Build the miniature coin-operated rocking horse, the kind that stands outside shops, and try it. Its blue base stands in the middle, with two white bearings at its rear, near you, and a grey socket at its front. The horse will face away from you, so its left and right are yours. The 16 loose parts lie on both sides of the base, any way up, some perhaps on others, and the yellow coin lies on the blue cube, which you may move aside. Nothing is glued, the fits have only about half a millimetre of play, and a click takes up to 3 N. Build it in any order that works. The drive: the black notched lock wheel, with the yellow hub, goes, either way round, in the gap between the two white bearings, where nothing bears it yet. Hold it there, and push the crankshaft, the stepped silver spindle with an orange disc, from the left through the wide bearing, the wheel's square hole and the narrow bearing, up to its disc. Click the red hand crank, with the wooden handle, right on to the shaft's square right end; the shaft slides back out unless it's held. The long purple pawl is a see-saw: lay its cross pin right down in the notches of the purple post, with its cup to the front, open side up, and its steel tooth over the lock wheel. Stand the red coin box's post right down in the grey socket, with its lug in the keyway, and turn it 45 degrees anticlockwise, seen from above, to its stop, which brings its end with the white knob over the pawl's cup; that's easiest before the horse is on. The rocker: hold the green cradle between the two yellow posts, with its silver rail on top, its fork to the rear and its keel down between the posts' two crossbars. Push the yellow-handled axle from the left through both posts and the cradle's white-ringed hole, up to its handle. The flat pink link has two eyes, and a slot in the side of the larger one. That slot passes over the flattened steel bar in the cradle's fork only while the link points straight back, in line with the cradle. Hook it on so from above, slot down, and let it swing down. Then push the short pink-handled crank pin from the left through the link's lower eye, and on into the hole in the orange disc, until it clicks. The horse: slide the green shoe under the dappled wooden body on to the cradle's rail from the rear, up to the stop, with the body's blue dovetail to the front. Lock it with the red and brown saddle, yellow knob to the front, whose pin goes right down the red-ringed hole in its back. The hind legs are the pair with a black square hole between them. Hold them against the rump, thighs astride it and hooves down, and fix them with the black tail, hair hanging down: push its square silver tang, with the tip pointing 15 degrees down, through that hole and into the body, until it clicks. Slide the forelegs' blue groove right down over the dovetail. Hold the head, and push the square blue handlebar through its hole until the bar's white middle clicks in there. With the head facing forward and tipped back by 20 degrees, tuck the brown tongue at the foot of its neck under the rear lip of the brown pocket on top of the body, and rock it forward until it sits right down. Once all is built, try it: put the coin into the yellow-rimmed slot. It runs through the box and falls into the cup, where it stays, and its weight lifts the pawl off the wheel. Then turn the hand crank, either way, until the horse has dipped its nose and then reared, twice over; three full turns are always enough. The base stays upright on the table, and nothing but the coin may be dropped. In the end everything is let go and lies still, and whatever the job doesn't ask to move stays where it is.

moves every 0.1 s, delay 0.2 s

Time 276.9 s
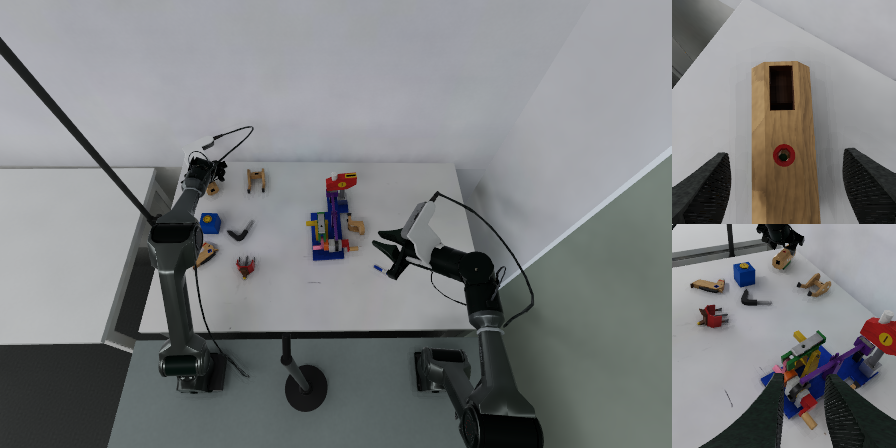C560 R526673339428544554556490583026 L397731426468581549582498557066

L495511507
L495510507
L496509506
L495510506
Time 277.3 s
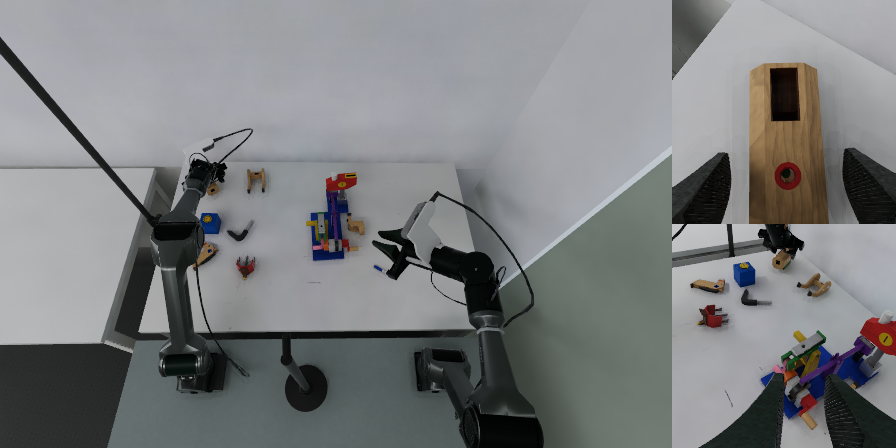C560 R526673339428544554556490583026 L396735428468581549582498557066

L495510506
L496508504
L498505503
L499502502
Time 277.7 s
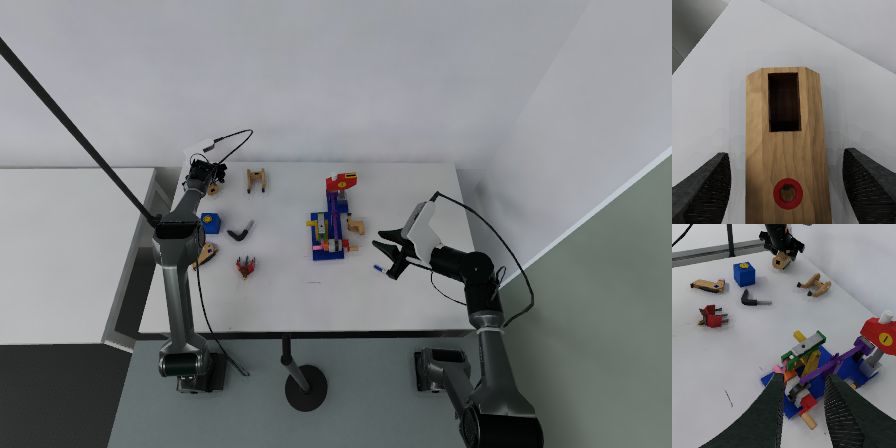C560 R526673339428544554556490583026 L395737429468581549583499556066

L499502502
L499502502
L499502502
L499502501
hold
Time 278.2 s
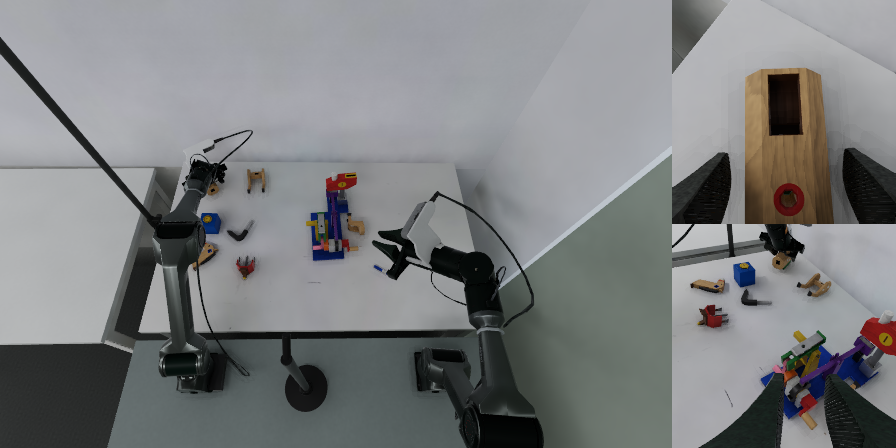C560 R526673339428544554556490583026 L395737430468581549583499556066

hold
hold
hold
L500500500500500500460
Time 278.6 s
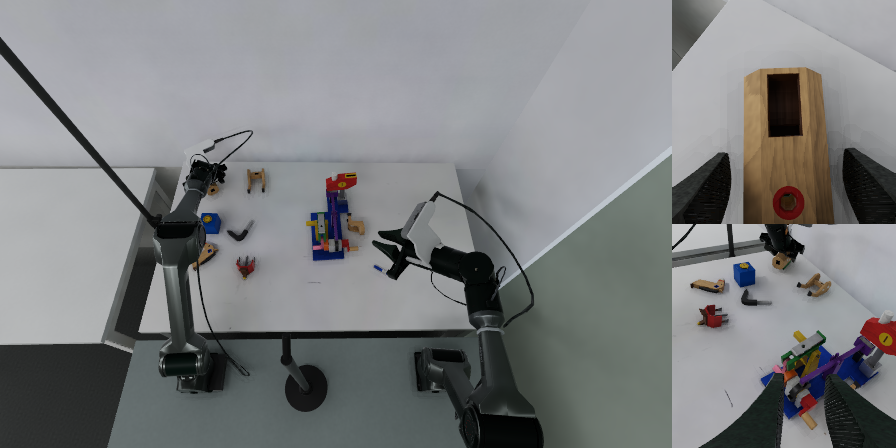C560 R526673339428544554556490583026 L395738430468581549583499556066

L500500500500500500460
L500500500500500500460
L500500500500500500461
L500500500500500500461
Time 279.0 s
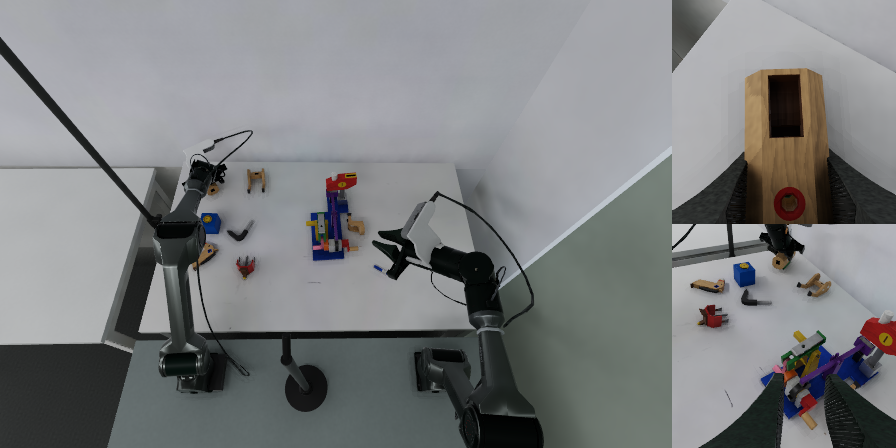C560 R526673339428544554556490583026 L395738430468581549583499556040

L500500500500500500461
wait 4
L500489500
L500479499
L506468495499500500490
L512460492
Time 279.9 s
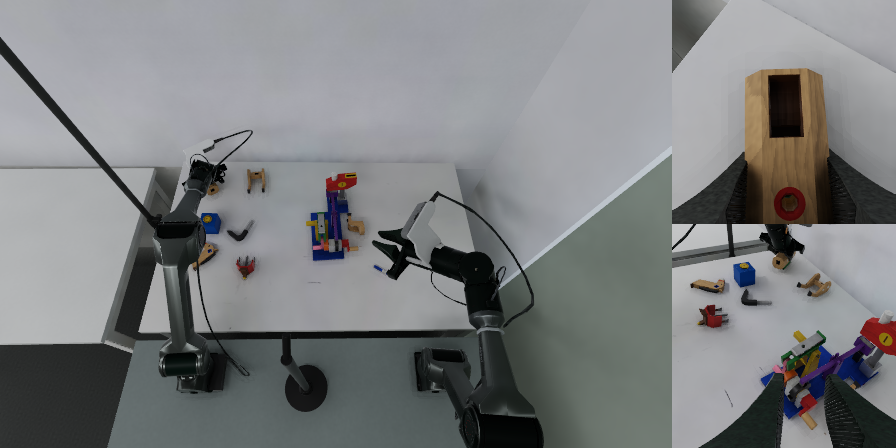C560 R526673339428544554556490583026 L395737430468582548583499556040

L523463486498500501490
L533470481498501501490
L542480476496501501490
L531489481497501501490
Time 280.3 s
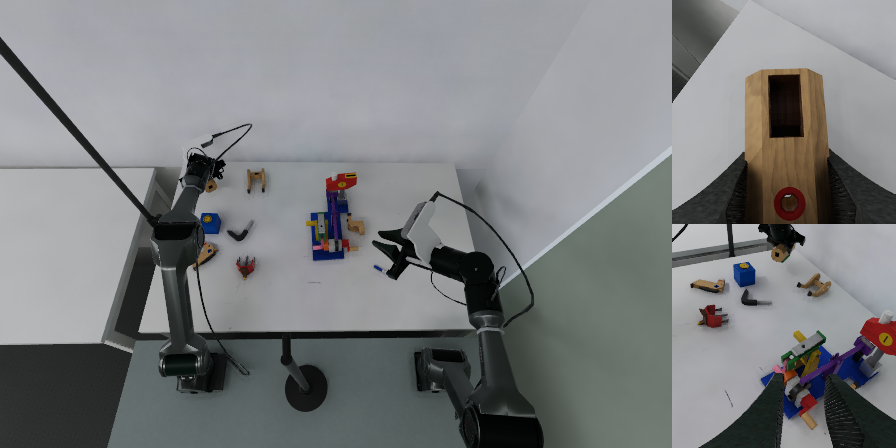C560 R526673339428544554556490583026 L398728426468583546583501556040

L528491480497500501490
L528491477497500502490
L532490473497500503490
L526491479498500502490
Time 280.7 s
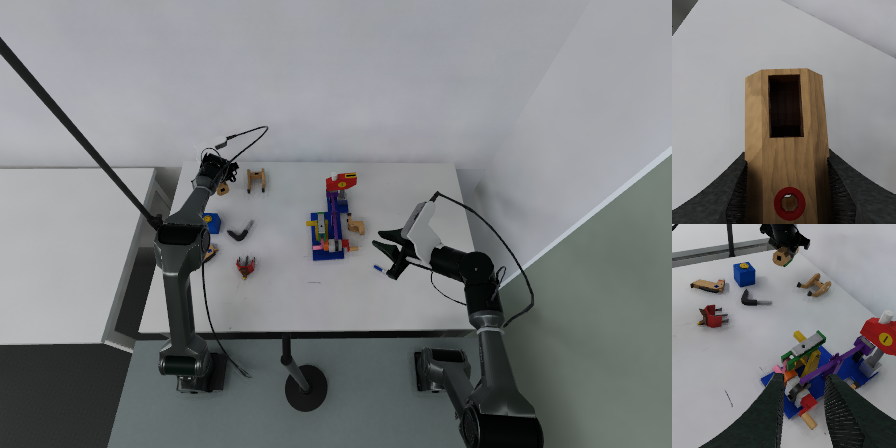C560 R526673339428544554556490583026 L409727420468584543584503555040

L528492479498501502490
L530492476498501503490
L532493472497501503490
L524494478498500503490
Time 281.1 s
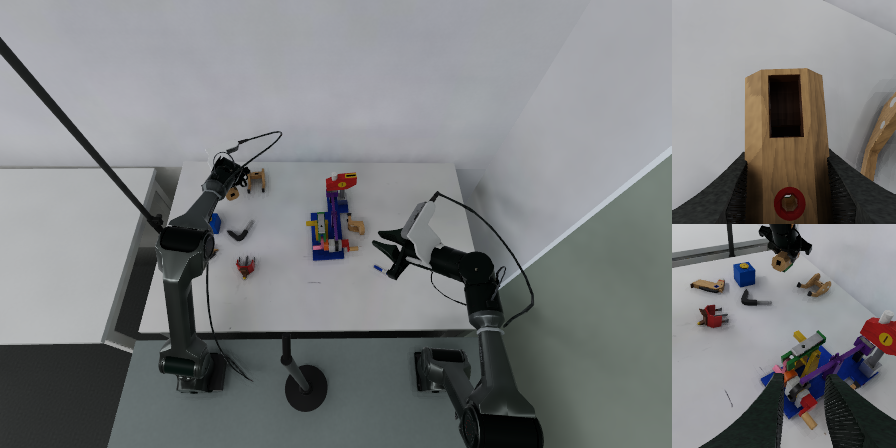C560 R526673339428544554556490583026 L419724414468585543585505553040

L525494477498500503490
L526494474498500503490
L529494469498500504490
L522496475498500504490
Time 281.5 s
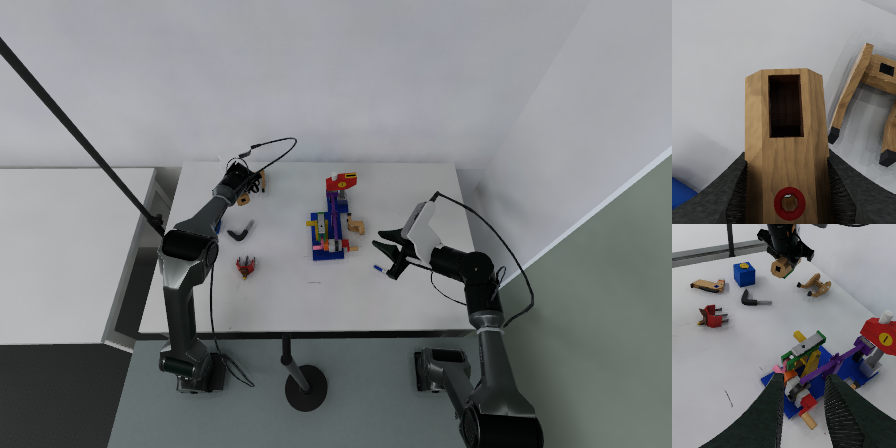C560 R526673339428544554556490583026 L429722407468585543585506552040

L522496475498501504490
L522496472498501504490
L525495467498501505490
L519497473498500505490
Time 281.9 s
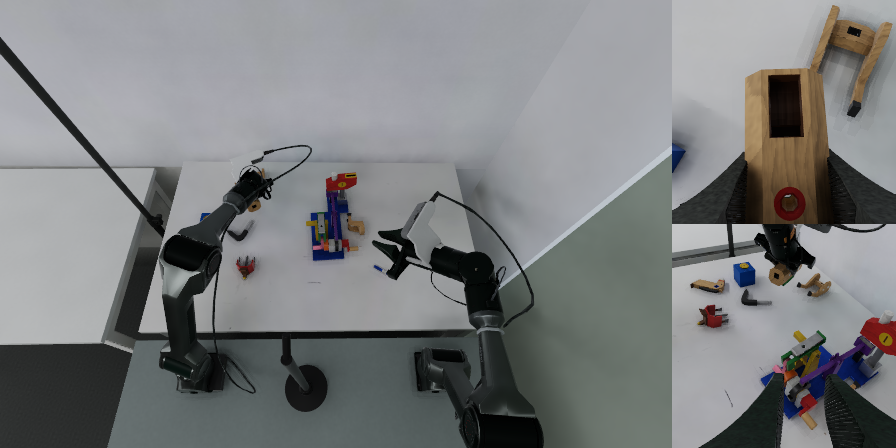C560 R526673339428544554556490583026 L438720401469584544587506549040

L519497474499501505490
L520498471500501506490
L523497467500501506490
L516498474500501506490
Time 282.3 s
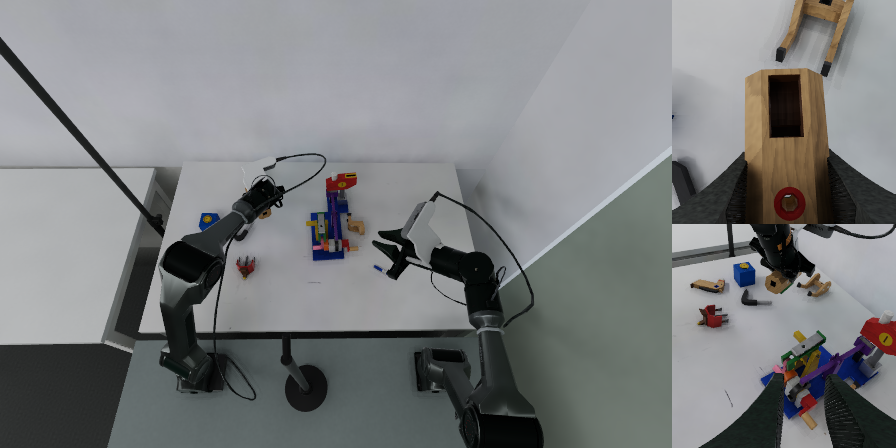C560 R526673339428544554556490583026 L448717393470583547588505546040

L516498475500502506490
L518499473501503507490
L522498469502503507490
L516499476501502507490
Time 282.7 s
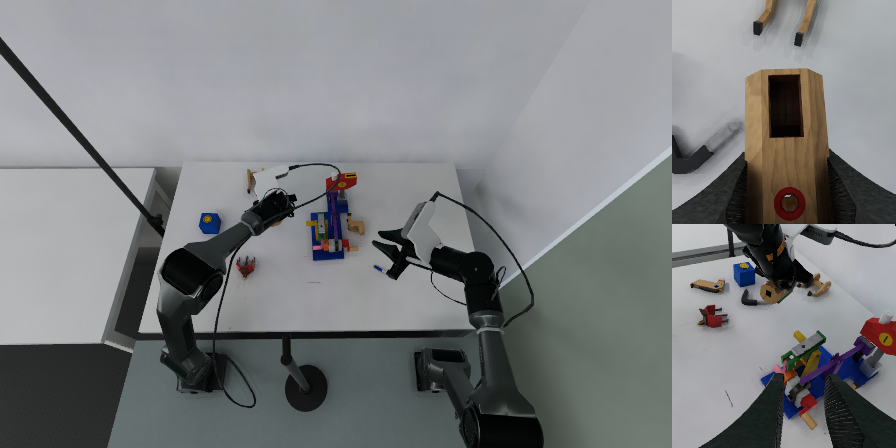C560 R526673339428544554556490583026 L457715386473582551591504542040

L515499477502503507490
L517499476502504507490
L521499472503505507490
L515500478503504507490
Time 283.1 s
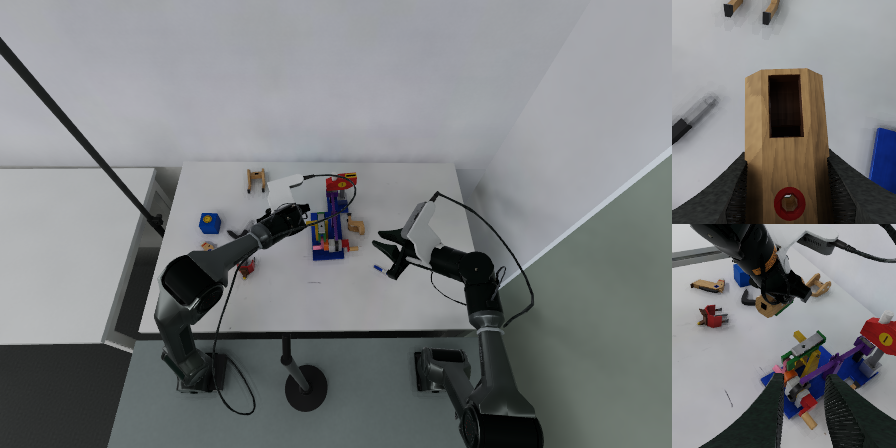C560 R526673339428544554556490583026 L467714379476580556593502536040

L515500479503505507490
L518499479504506507490
L520499479505506507490
L524499476506507506490
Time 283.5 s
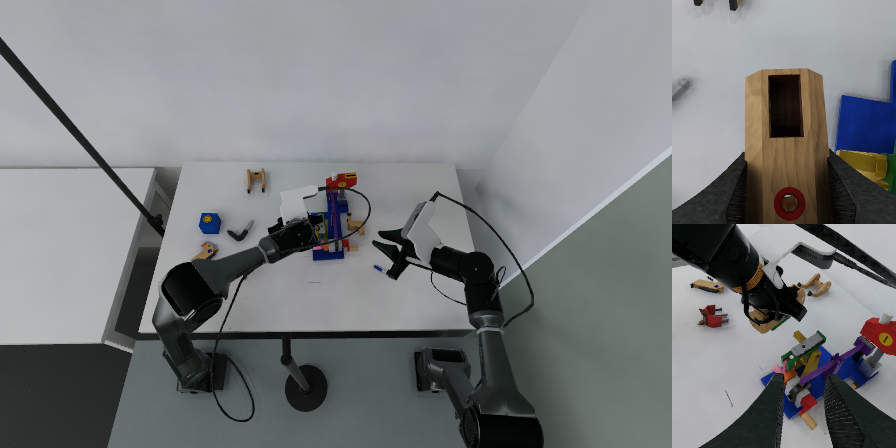C560 R526673339428544554556490583026 L477712372482578561596500528040

L524499476506508506490
L516500480506506506490
L514500482506505506490
L511501484505505505490
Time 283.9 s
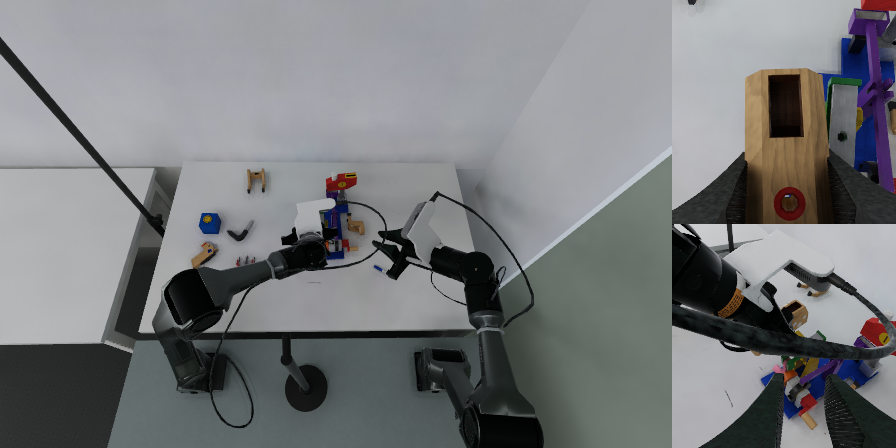C560 R526673339428544554556490583026 L488711364490574566598498517040

L509501487505504505490
L506504490505503506490
L503506493505502506490
L501508495504502506490
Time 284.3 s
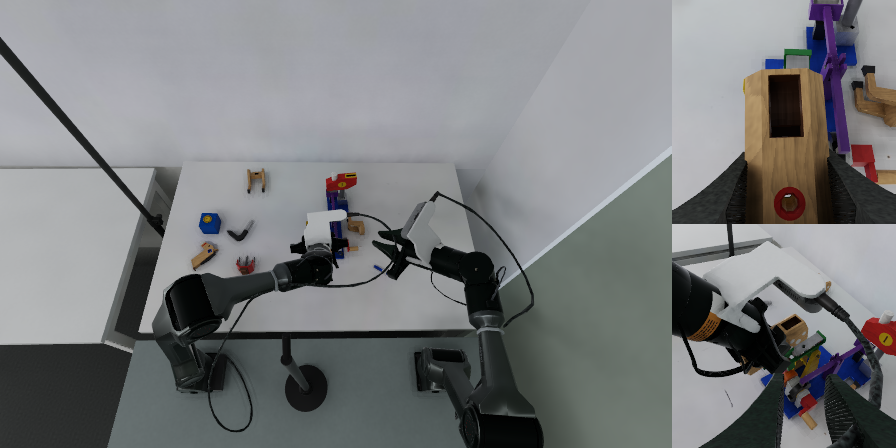C560 R526673339428544554556490583026 L494711359496572569599495511040

L499509496504502507490
L497508498504501507490
L494510501503499508490
L491512504503498508490
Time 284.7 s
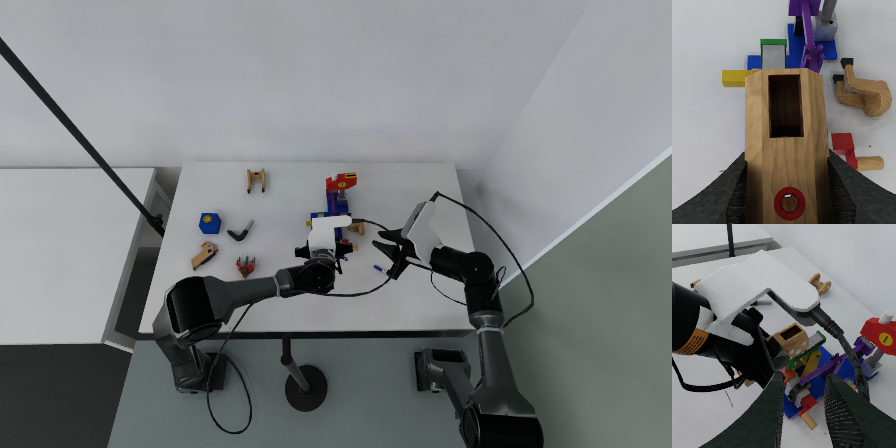C560 R526673339428544554556490583026 L497711356500571571600493506040

L490515505503498508490
L490515506503498508490
L489513505502498508490
L488511504502498509490
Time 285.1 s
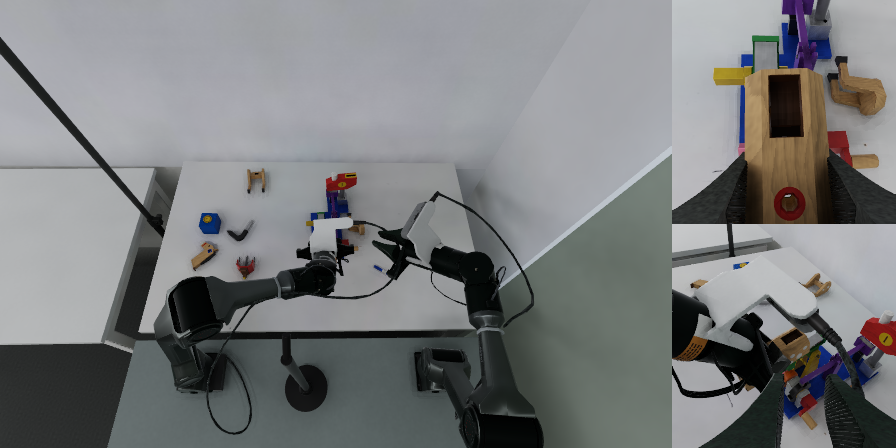C560 R526673339428544554556490583026 L498713357501570571600492506040

L488509503502498509490
L487509504502497509490
L487509504502497509490
L487509504502497509490
L488506503502498508490
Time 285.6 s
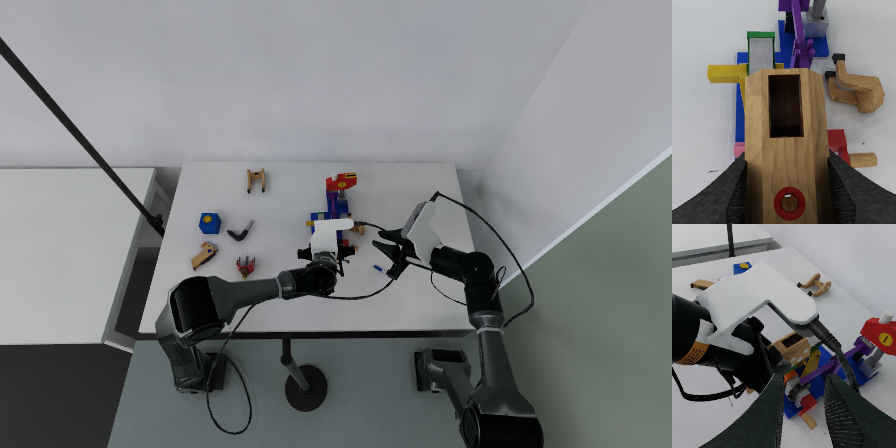C560 R526673339428544554556490583026 L498714357501570571600493505040

L490503502502498505490
L494501501501499503490
L497500500
hold
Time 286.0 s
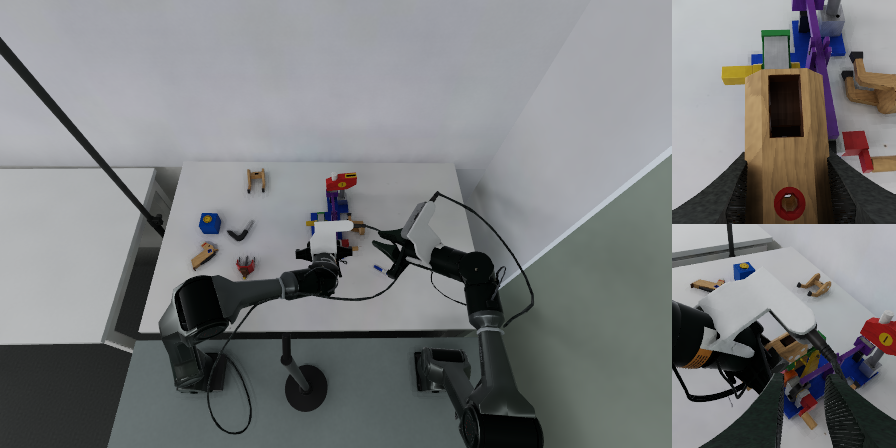C560 R526673339428544554556490583026 L496715358496569572600499507040

hold
hold
hold
L500503502501500500490
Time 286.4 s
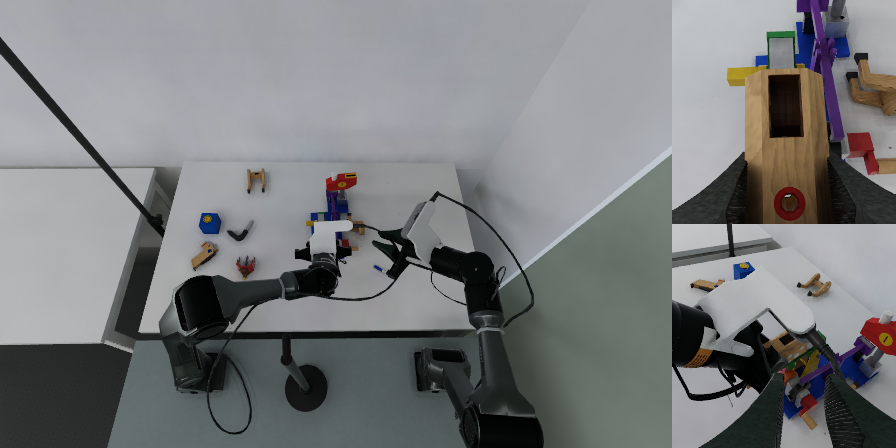C560 R526673339428544554556490583026 L495715358495569572600500507040

L499505503
L500505503501500501490
L501504504
L501504505502500500490
L501501507
L501499508
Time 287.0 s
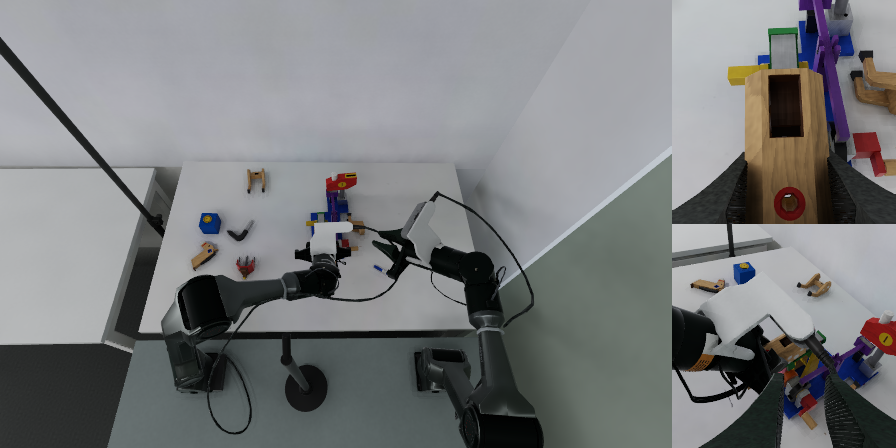C560 R526673339428544554556490583026 L495717358494568573600502507040

L500499506
L501500504
L501500503
L501500503
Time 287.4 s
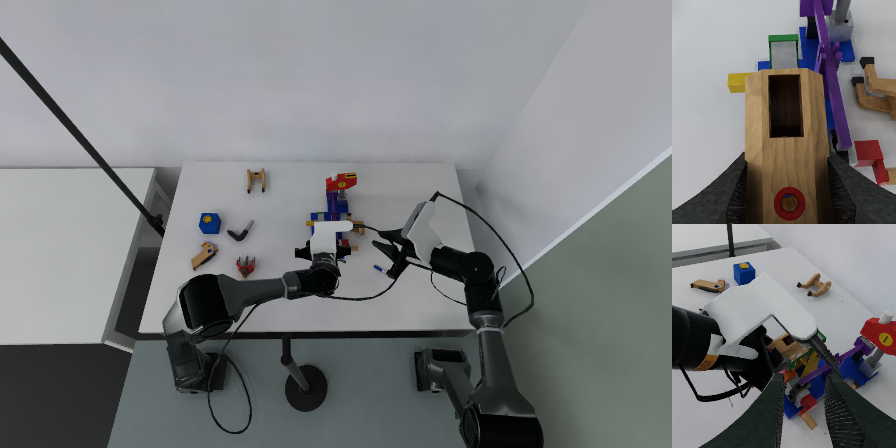C560 R526673339428544554556490583026 L495717360494567574600501507040

L501500503
L501500502
L501500502
hold
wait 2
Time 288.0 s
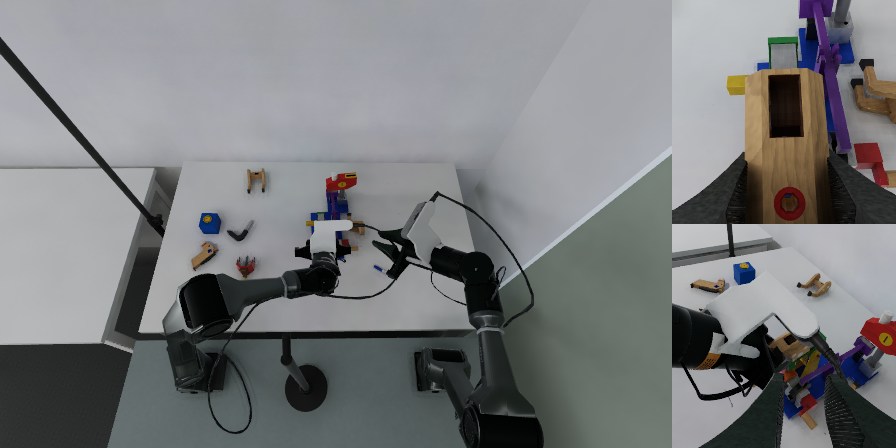C560 R526673339428544554556490583026 L495717360494567574600501507040

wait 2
L501500501
L500499502499500500490
L500499502
L500499502498500500490
L500499502
L499499503
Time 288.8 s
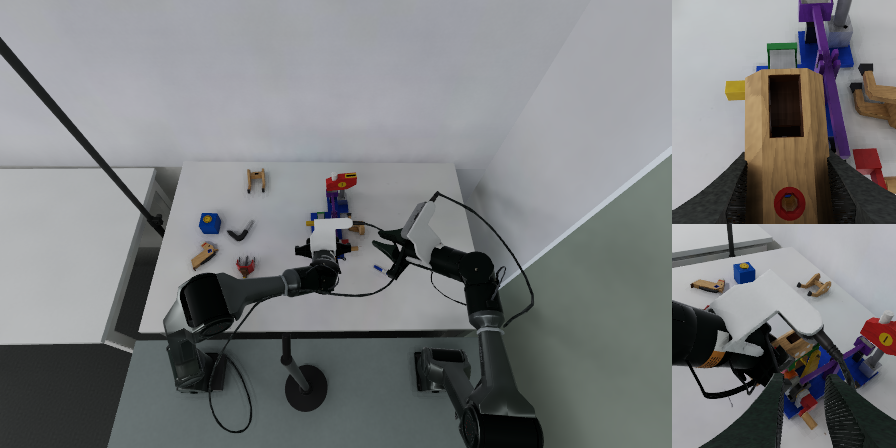C560 R526673339428544554556490583026 L495716361494567574600500507040

hold
hold
hold
hold
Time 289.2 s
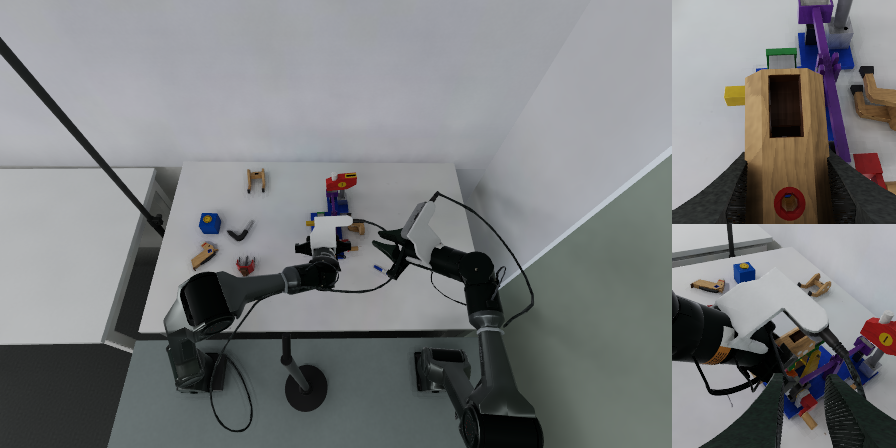C560 R526673339428544554556490583026 L495716363494568573600501507040

L500498504
L499497510
L499496514
L499496514
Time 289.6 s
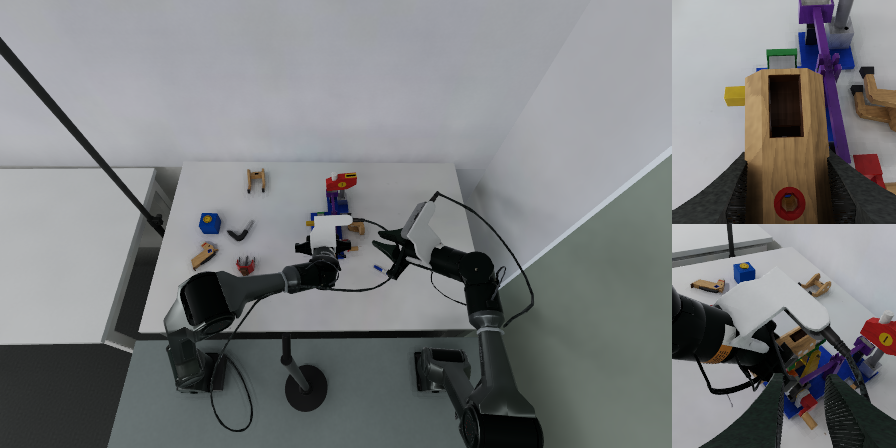C560 R526673339428544554556490583026 L495716364494568573600500508040

L499496514
L499496513
L499496514
L499495514
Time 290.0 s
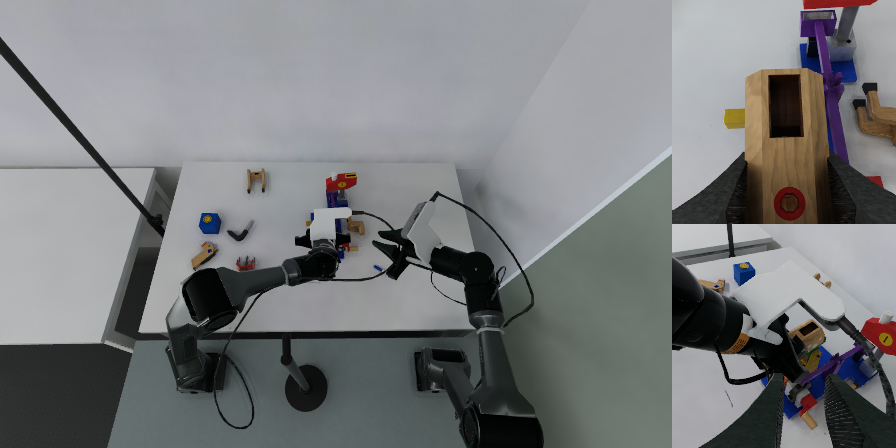C560 R526673339428544554556490583026 L495715368494568573600500508040

L499496509
L500497508
L500497508
L499496509
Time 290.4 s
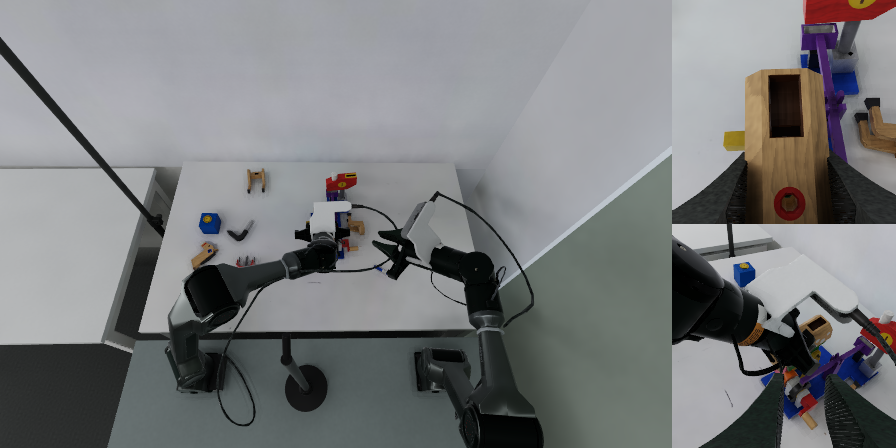C560 R526673339428544554556490583026 L494714372494569573600501507040

L499496509
L499496509
L499496510
L500496507
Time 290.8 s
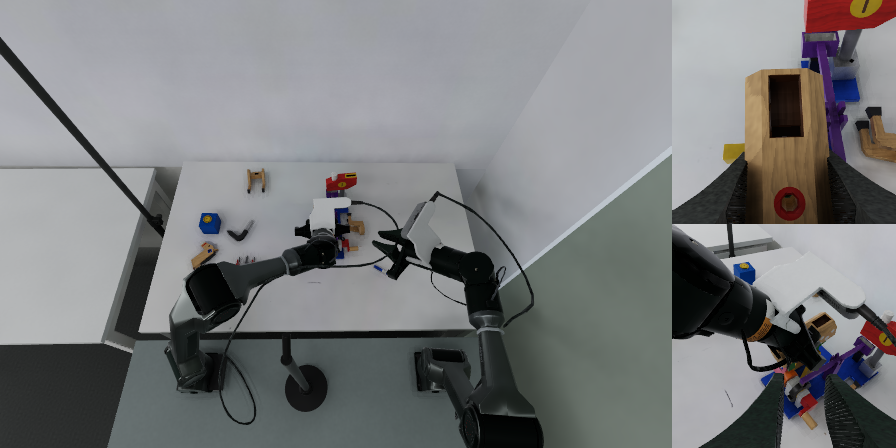C560 R526673339428544554556490583026 L494714374494569573600501508040

L500497504
L500498502
L500497502
L500498502
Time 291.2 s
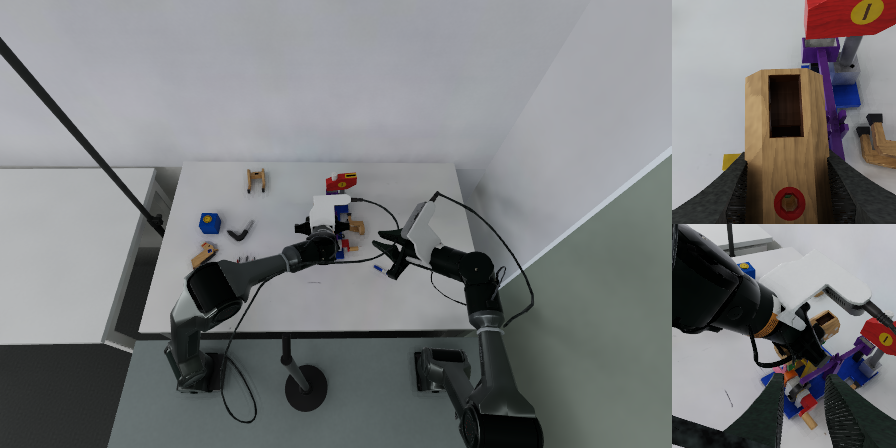C560 R526673339428544554556490583026 L494714376494569572600501508040

L500498502
L500498502
L500498502
L500498502
L500498502
L500498502
L500498501
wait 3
L500499501501500500520
L500499500501500500520
L500499500501500500517
L503500497
L504501495
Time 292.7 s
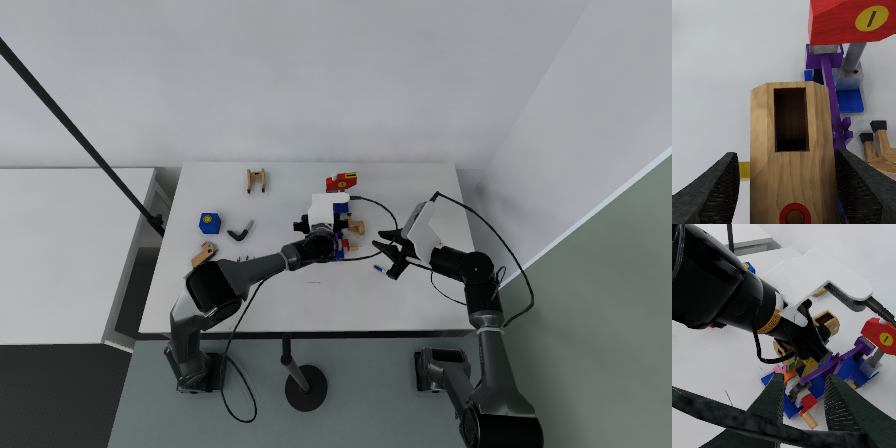C560 R526673339428544554556490583026 L493713377494568573600501508058

L504501496
L503501497
L502501497
L501501498
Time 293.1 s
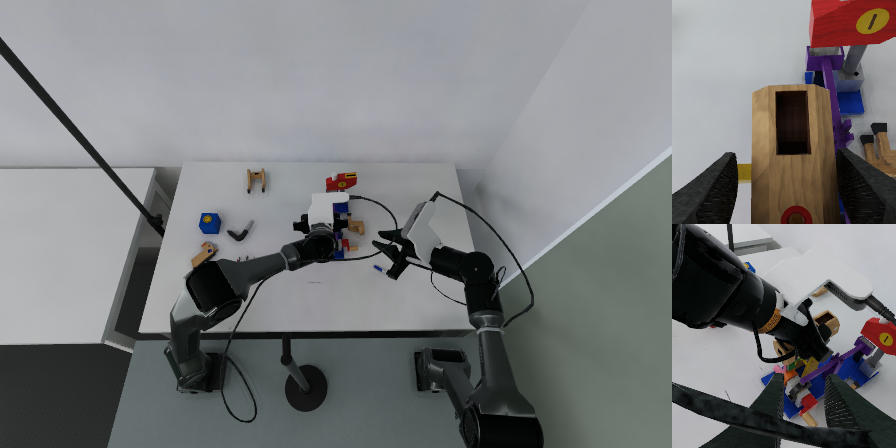C560 R526673339428544554556490583026 L493713377494568573600500508058

hold
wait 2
L500494492
L502486484
L502481478
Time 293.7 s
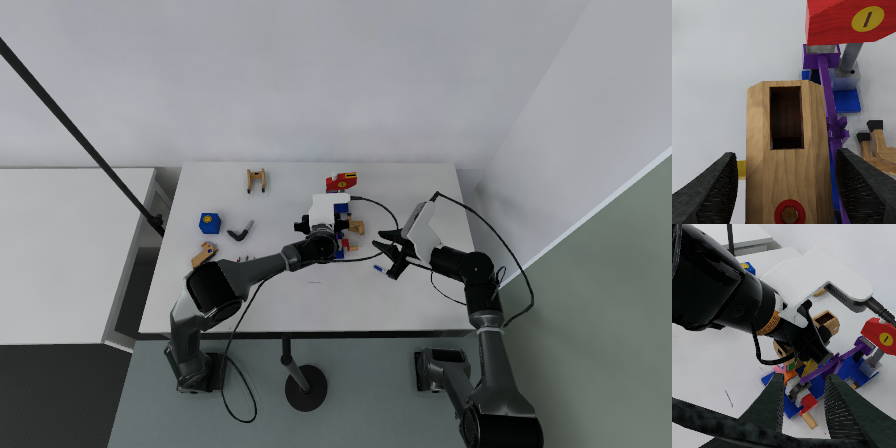C560 R526673339428544554556490583026 L494713376494568573600500508058

L500479476
R500499512496501501500 L499479475
R501498525492501502500 L499480475
R501497536489502503500 L489486478496500502500
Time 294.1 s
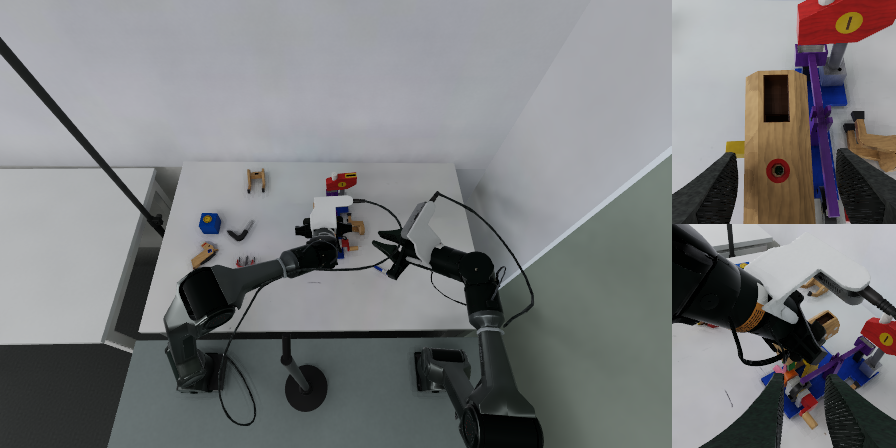C560 R526673340428544553555491583026 L496706369495567574600499508058

R501498541488502503500 L479492481493501503500
R501500538488502502500 L474496485491501504500
R500500536488501502500 L467505489489501504515
R499501536488501503500 L460511493487502503515
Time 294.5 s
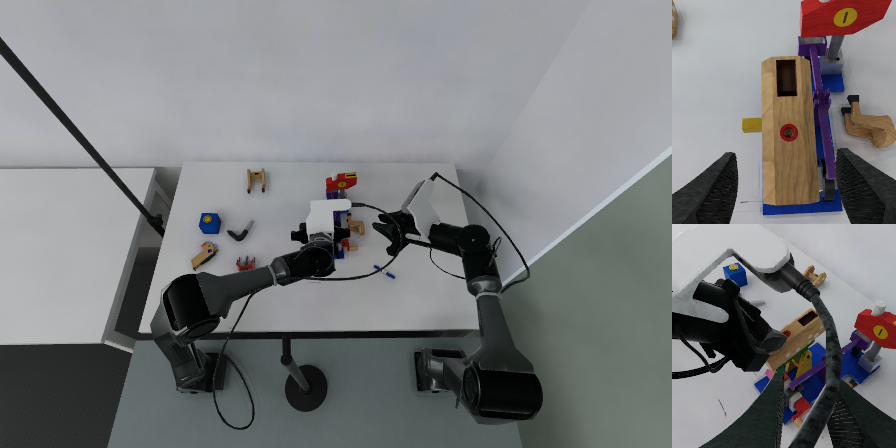C560 R527674355428549549559505581026 L492701362495571570600500506058

R498501530490501502500 L462514495488502503508
R498501524491501502500 L464517494488503501500
R498500519493501501500 L467519491487504500500
R497498516494501501500 L466521490487504499500
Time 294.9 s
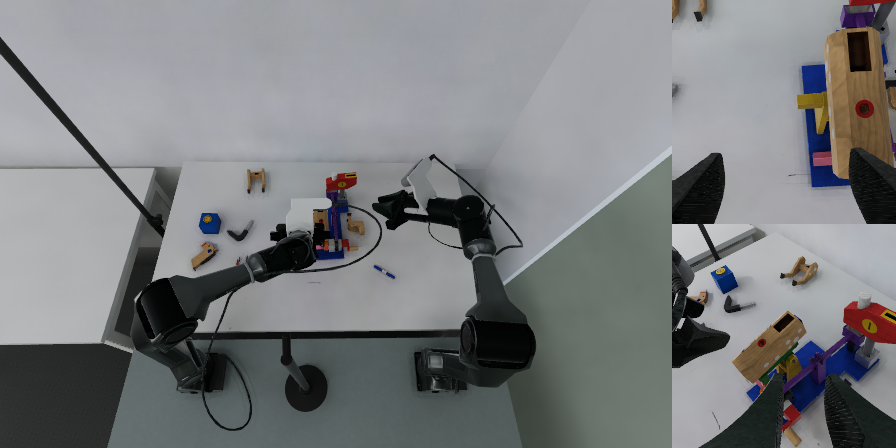C560 R528677367427552544561519577026 L478702360492579561600505506073

R497497512496500501500 L467523487487505498500
R497495508497500500500 L468525486488505496500
R497494505498499500500 L469526485488505495500
R497492500 L482520490492503496500
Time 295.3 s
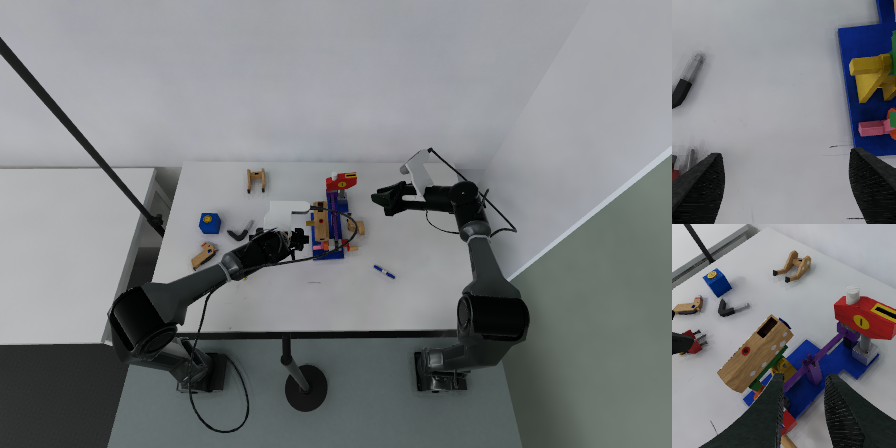C560 R528680374427554542562527573026 L465707355494586550600505502073

R497490496 L482519491494502496500
R497489493503498499500 L478521491495501496500
R497488493503498498500 L471524490494501495500
R497488493503498498500 L482520494495501496500
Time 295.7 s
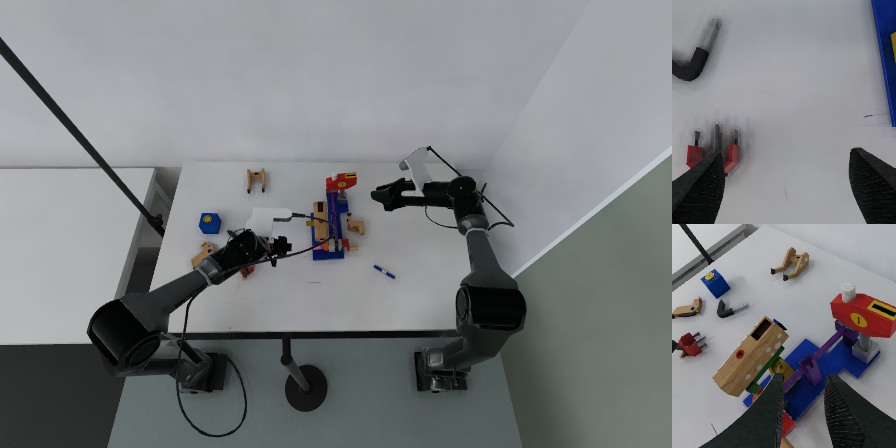C560 R528680376427555540562530572026 L455711351497590544600504500073

R497488493503499498500 L483520494496501496500
R498489493503499499500 L481520494497500496500
R499491495 L478522494497499496500
R500495497 L486518496498499496500
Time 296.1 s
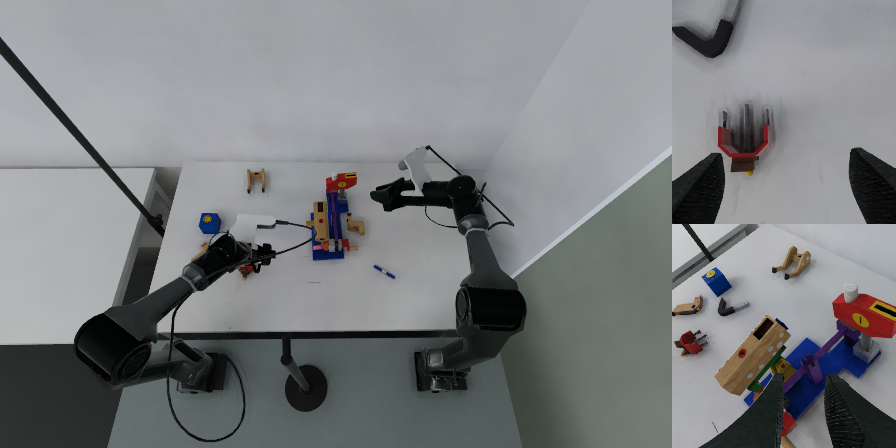C560 R527679375427555540562528573026 L445716348498592540600503498073

R500498499 L492518499498499496500
L495519502499499495500
L495520502499499496500
L497518503499498496500
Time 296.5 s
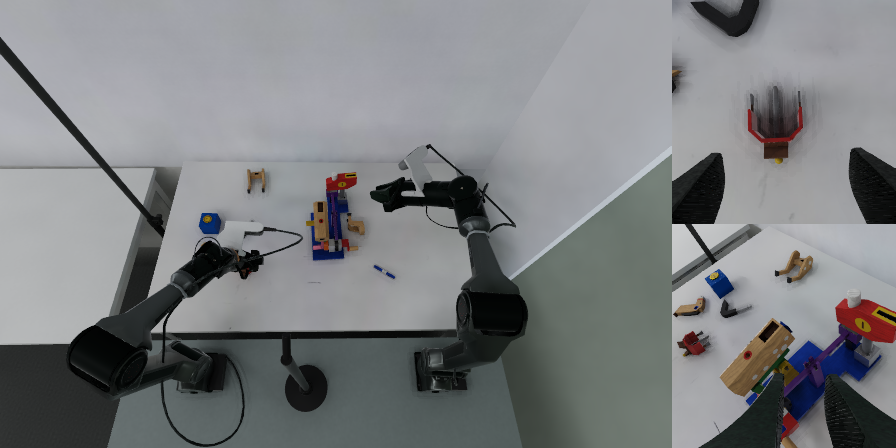C560 R527678374427555541562527574026 L439720345497592538600504498073

L499516503499498496500
L502515505499498495500
L504516506499498495500
L505517507499498496500
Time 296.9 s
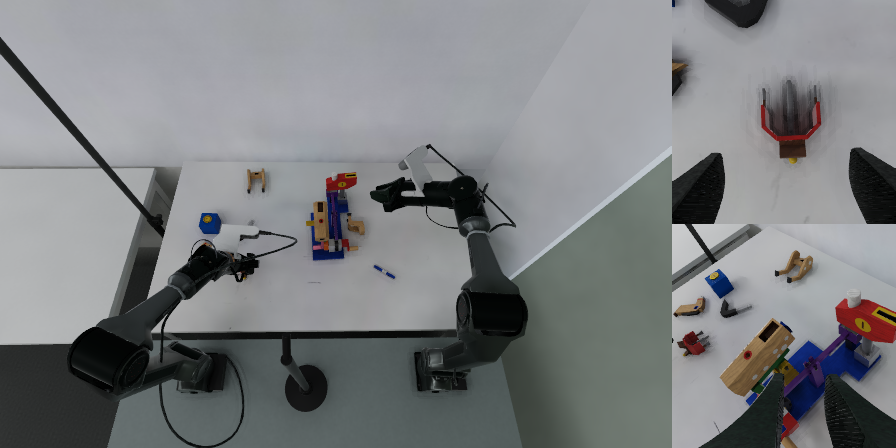C560 R527678374427555541562527574026 L436723345498592538600504497073

L505519507499497496500
L505517506498497496500
L504514505498497496500
L504512505499497497500
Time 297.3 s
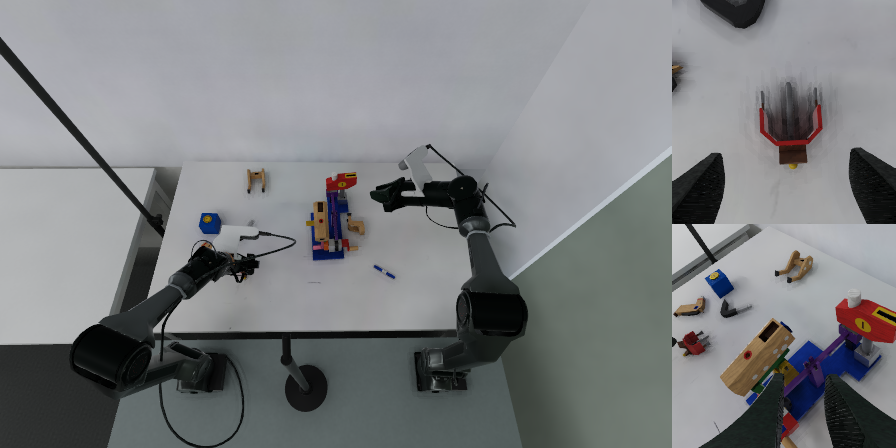C560 R527678374427555541562527574026 L436725346499592539600503497073

L505511504499497497500
L505511504498497496500
L505511504498498496500
L505509503499499497500
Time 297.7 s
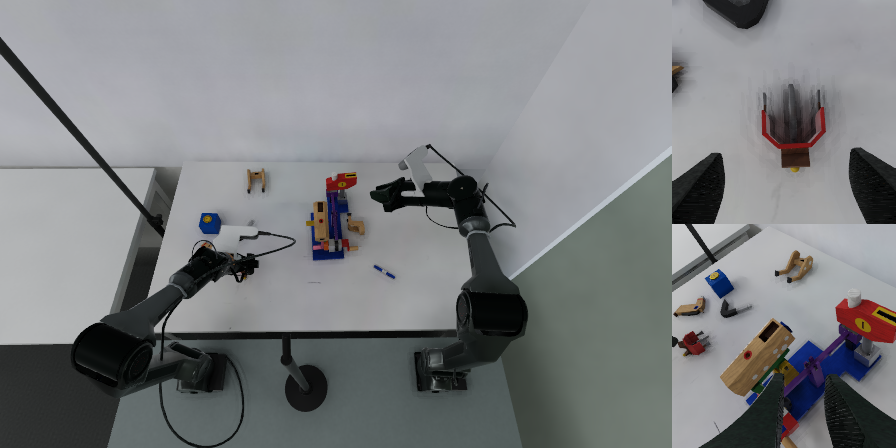C560 R527678374427555541562527574026 L436726346498592539600503498073

L503505502
L501503501
hold
hold
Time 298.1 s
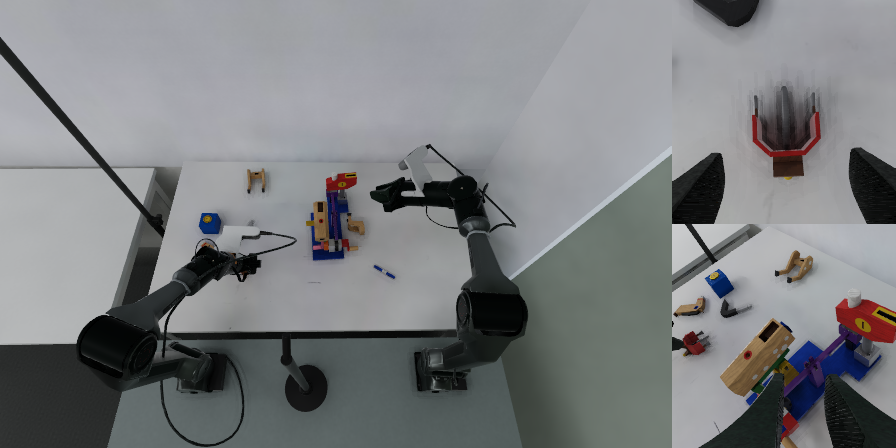C560 R527678374427555541562527574026 L437728347500593538600501498073

hold
hold
L500509504
L500517507
L501519509
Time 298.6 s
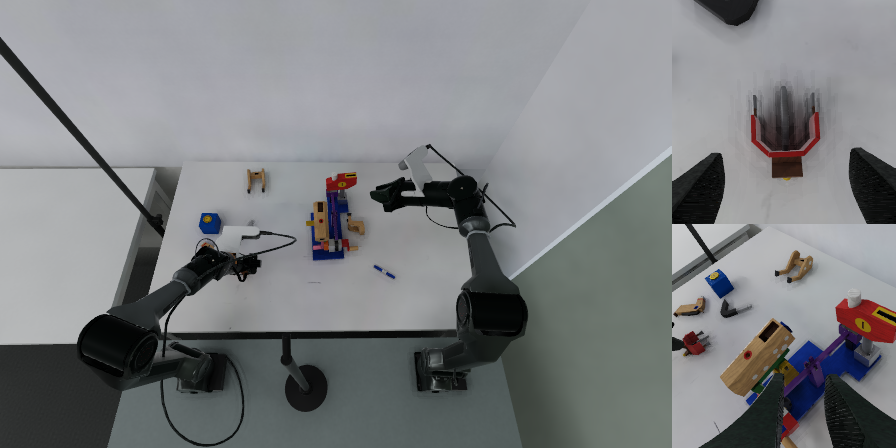C560 R527678374427555541562527574026 L437728347500593538600500499073

L500517508
L500513508
L499511507
L500508505
